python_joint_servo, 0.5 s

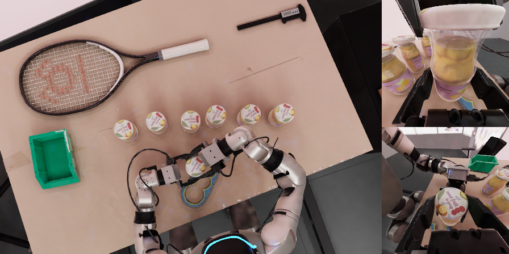R joints -58 -45 31 0 37 28 75, 255 4 163, -23 88 -42, 97 24 -2, 59. L joints -29 26 -16 10 -23 4 -74, 256 -6 97, -2 -100 -8, -100 2 -1, 60. Camera 250 20 1392, 10 -3 -99, -32 -95 0
right.servo_j([-1.007, -0.793, 0.549, 0.006, 0.650, 0.495, 1.305])
right.gripper.move(0.059)
left.servo_j([-0.509, 0.460, -0.272, 0.170, -0.407, 0.062, -1.292])
left.gripper.move(0.060)

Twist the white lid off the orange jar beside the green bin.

right.servo_j([-1.144, -0.792, 0.638, 0.140, 0.693, 0.409, 1.421])
right.gripper.move(0.044)
left.servo_j([-0.620, 0.491, -0.359, 0.341, -0.489, -0.026, -1.395])
left.gripper.move(0.044)
